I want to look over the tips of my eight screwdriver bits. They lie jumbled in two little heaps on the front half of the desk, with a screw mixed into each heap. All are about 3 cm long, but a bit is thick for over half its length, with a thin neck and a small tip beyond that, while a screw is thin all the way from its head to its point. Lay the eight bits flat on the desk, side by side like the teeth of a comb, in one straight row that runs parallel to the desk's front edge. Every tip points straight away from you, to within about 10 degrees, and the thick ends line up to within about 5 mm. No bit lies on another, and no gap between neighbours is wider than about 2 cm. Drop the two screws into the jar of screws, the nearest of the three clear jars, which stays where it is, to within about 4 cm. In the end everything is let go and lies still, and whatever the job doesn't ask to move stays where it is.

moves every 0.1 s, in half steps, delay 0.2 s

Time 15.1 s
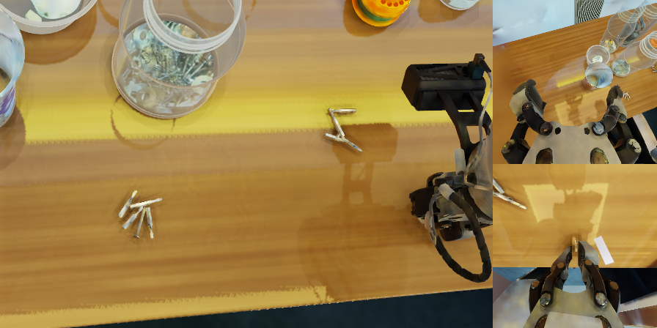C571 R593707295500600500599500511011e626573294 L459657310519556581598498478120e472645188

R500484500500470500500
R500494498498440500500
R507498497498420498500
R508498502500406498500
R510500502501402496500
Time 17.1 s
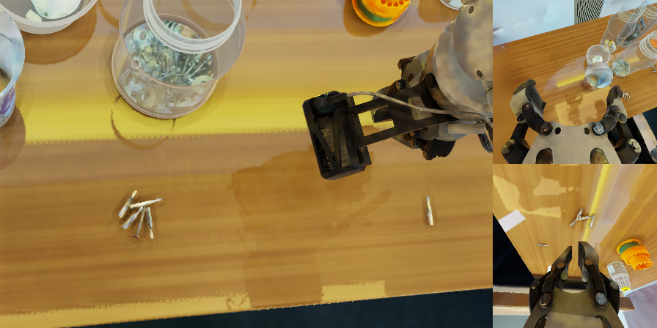C571 R579698314501600501472500596011e595561291 L459657310519556581598498478120e472645188

R488502518500490500500e517512508
R489502514500494502500
R492502508
R494502509500490500500
R494504509500482500500
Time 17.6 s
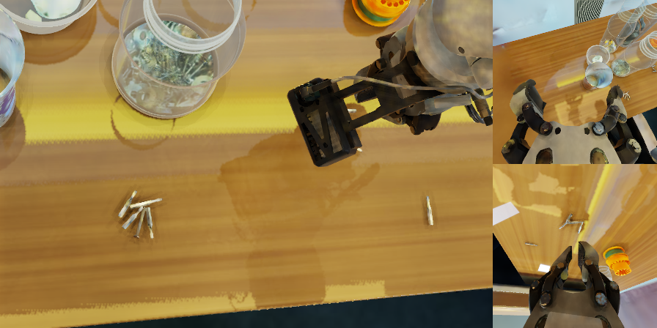C571 R575699319501600500463500593011e595564293 L459657310519556581598498478120e472645188

R494504511500480500500e507510506
R495504511500482500500e511510506
R494502507500492500500
hold
hold
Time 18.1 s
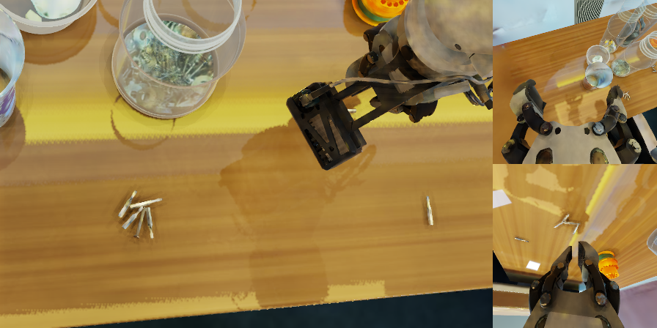C571 R574699321501600500450500586011e596566293 L459657310519556581598498478120e472645188

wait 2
R493510496
R487518493
R484524490500498502500
R484526490
R489526494
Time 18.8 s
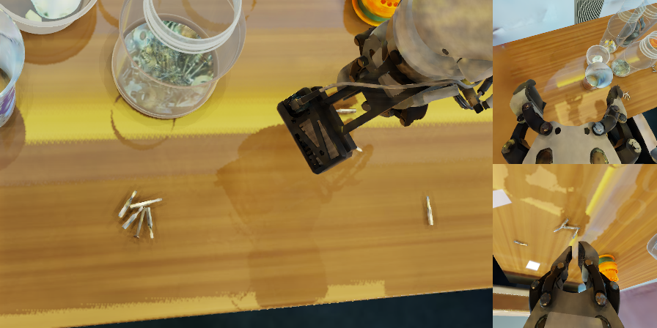C571 R572701320501600500449500586011e595568294 L459657310519556581598498478120e472645188

R495526495500498500500e508526508
R498520498e513520507
R498514498
R500508502
R502506502
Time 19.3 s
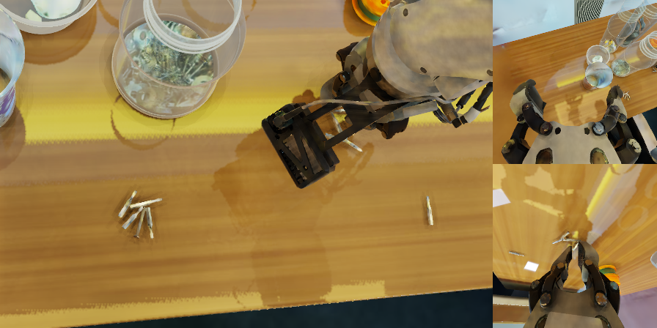C571 R570707319501600500448500585011e595573295 L459657310519556581598498478120e472645188

R502506500
R502506500
R502504500500500500489
R502502498500500500489
R504498501
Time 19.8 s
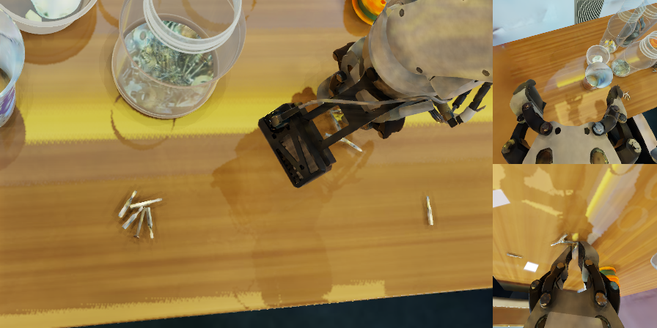C571 R570708319501600500448500585008e595574295 L459657310519556581598498478120e472645188

R504498501
R504492501
R502488500
R502472500
R502458500
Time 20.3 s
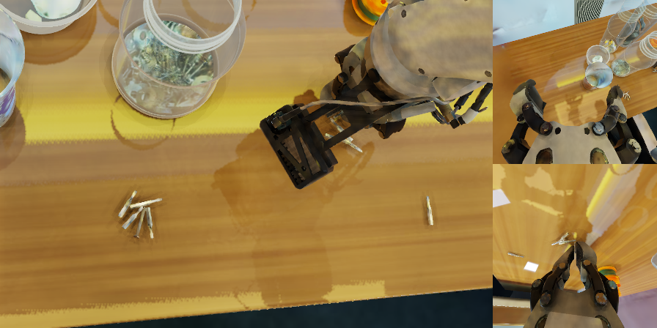C571 R570707319501600500448500585003e595573295 L459657310519556581598498478120e472645188

R501470504
R502488502
hold
hold
hold
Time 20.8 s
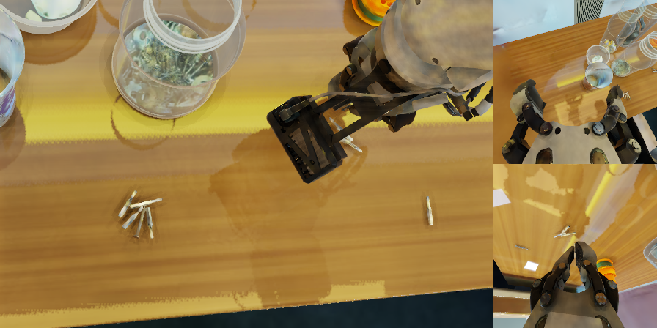C571 R570702319500600500448500585003e596568294 L459657310519556581598498478120e472645188

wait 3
R506498491500518500498
R512494482500534500498
R525494460500534500498
R536494446500534500498
R531496453498524500498
R530500455498522500498
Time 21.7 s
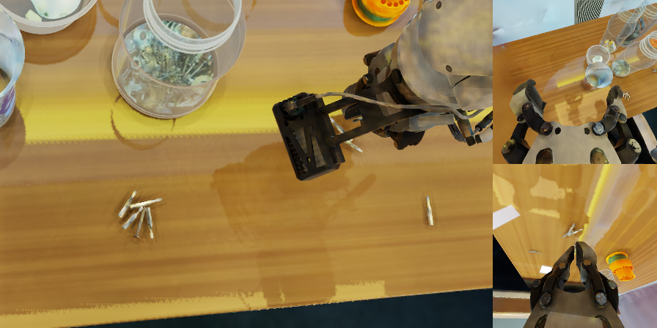C571 R574701314500600501468499595003e599566294 L459657310519556581598498478120e472645188

R536504446500528500498
R536506448498524498498
R530510455498522498498
R526512465500522500498
R527514463498520500498
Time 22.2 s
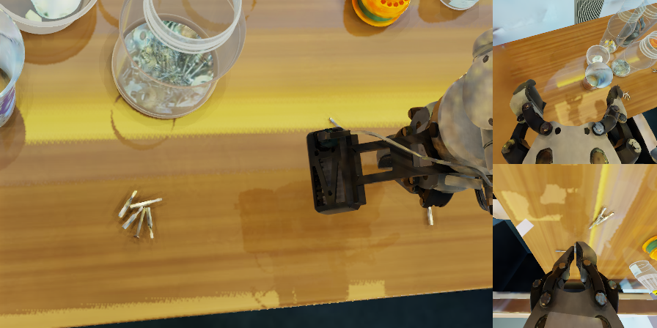C571 R582701302501600501491499600003e606564294 L459657310519556581598498478120e472645188

R519512471498516500498
R513512476498522500498
R512512482498530500498
R509510486498524500498
R502506492500540502498
